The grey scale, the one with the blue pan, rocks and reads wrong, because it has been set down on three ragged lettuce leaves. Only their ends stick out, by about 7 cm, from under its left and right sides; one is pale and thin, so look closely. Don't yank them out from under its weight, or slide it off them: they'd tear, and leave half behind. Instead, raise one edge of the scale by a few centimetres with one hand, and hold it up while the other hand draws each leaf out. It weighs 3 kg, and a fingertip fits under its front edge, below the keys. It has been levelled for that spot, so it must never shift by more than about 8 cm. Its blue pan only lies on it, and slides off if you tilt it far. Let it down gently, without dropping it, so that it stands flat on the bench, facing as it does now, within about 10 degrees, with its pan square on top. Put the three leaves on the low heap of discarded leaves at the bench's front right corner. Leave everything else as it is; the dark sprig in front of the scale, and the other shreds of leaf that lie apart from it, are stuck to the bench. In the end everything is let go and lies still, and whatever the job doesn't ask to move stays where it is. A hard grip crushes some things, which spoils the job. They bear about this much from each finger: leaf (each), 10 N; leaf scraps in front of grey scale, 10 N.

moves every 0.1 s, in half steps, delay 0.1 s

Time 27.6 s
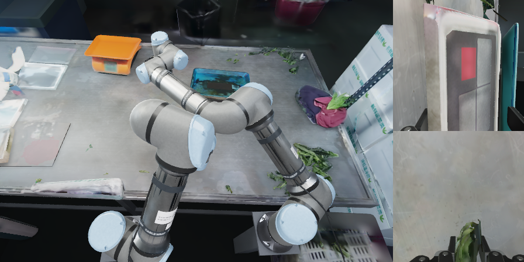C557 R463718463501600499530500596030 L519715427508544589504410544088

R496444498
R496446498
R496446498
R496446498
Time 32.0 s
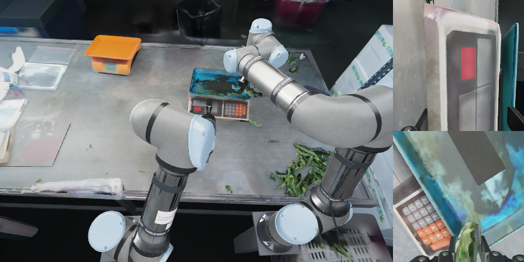C557 R565691441500600500559500581030 L519715427508544589504410544088

R647532365500516500500
R654542342500518500500
R653552324502518500500
R658564296502520500500
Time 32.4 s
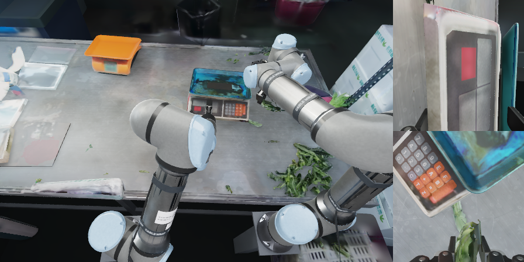C557 R584695423500600499565500576030 L519715427508544589504410544088

R624554335502516500500
R617560324500516500500
R610568320500516500500
R607576305500518500500
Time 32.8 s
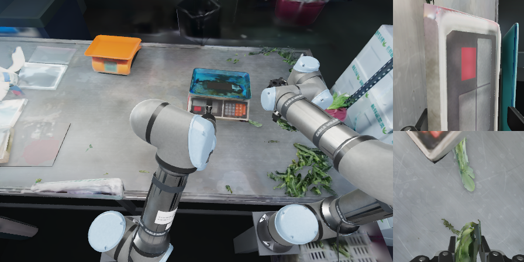C557 R601703401500600500570500571030 L519715427508544589504410544088

R600582299500518500500
R587582301500518500500
R574580316502516500500
R560574335502514500500
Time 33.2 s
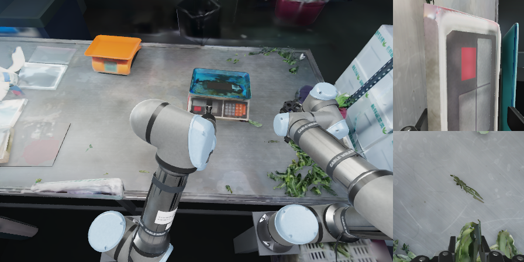C557 R613712378500600499575500566030 L519715427508544589504410544088

R547564360502512500500
R535552389500510500500
R524538420500508500500
R515524449
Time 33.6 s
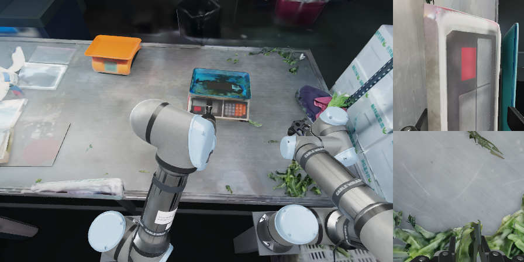C557 R619720360500600500579500562030 L519715427508544589504410544088

R509514471
R504506484
R503502492
hold
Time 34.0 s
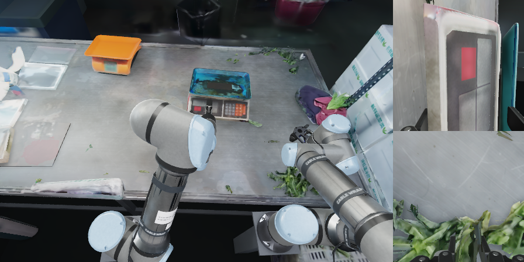C557 R620722355500600500580500560030 L519715427508544589504410544088

hold
hold
hold
hold
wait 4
